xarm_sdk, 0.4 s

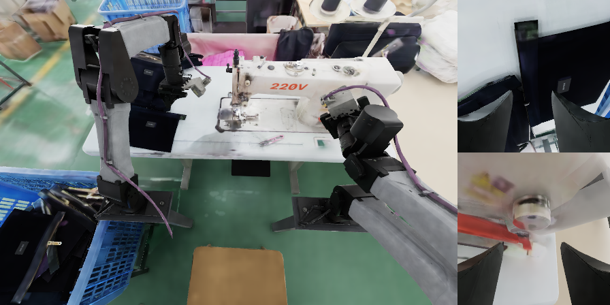R 273 -361 134, 94 -25 -24, 0 -70 72, 63. L 376 253 74, -26 4 -97, -96 13 26, 43. Camera -89 -3 558, 46 4 -89, 4 -100 -2
right.set_servo_cartesian([273.1, -361.4, 134.0, 108.4, -41.0, 62.9])
right.set_gripper_position(616)
left.set_servo_cartesian([376.4, 252.9, 74.0, 164.9, 0.1, -97.8])
left.set_gripper_position(419)

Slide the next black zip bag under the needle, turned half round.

right.set_servo_cartesian([273.1, -361.4, 133.9, 108.4, -40.9, 62.9])
right.set_gripper_position(607)
left.set_servo_cartesian([363.7, 256.9, 25.9, 164.4, 0.1, -97.4])
left.set_gripper_position(424)
